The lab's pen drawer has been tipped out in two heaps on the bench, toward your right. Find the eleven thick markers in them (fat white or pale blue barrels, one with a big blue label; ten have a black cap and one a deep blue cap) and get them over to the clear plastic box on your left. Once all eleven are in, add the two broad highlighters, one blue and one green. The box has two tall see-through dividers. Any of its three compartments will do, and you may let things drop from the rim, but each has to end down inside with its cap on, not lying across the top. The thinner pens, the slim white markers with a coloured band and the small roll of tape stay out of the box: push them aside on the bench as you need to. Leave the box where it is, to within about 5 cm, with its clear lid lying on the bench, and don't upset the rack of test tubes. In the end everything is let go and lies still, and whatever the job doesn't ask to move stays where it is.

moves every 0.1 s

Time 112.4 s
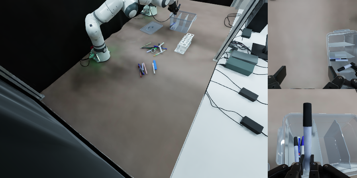C556 R608674613547583530575481436015e481609526 L669601640503600506438506421088e571552705

R500496504
R500499502
hold
hold
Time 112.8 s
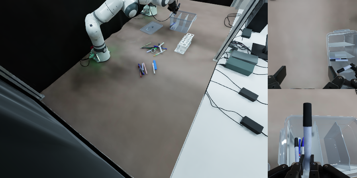C556 R608673614548583529575479437015e481609527 L669601640503600506438506421088e571552705

hold
hold
hold
hold
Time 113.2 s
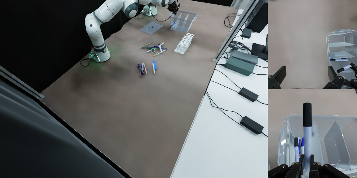C556 R608674614547583529575479437015e481609527 L669601640503600506438506421088e571552705

hold
hold
R500499500500500500520
R500499500500499500520
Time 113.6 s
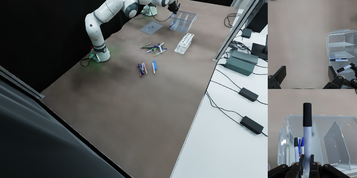C556 R608673614548583529575480437019e481609526 L669601640503600506438506421088e571552705

R496497490500499500520
R491496480500499500509
R480491457497496502500
R467487437493493504500
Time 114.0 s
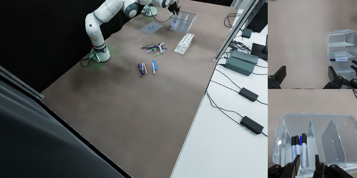C556 R609673609548583530575480437034e481605522 L669601640503600506438506421088e571552705

R454483417488488506500
R444482406485485508500
R436487401483482510500
R431495400482480512500
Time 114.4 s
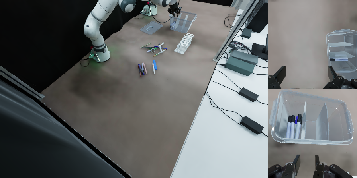C556 R602667584541588525583476450034e477589506 L669601640503600506438506421088e571552705

R429503402482479514500
R430508404482478515500
R431510406483478516500
R433510407484477516500
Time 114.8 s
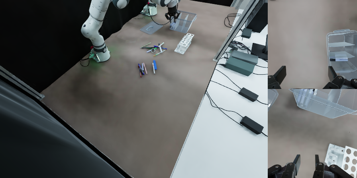C556 R589668555525596514594479473034e468577493 L669601640503600506438506421088e571552705

R435512409486478516500
R436515410488478515500
R437524414490480515500
R438532417492482514500
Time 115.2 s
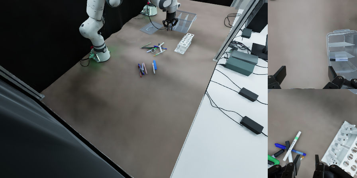C556 R577673527511599504599489496034e462571485 L669601640503600506438506421088e571552705

R442542429494486513500
R447548439496489511500
R457542457498493508500
R467534471499495504500
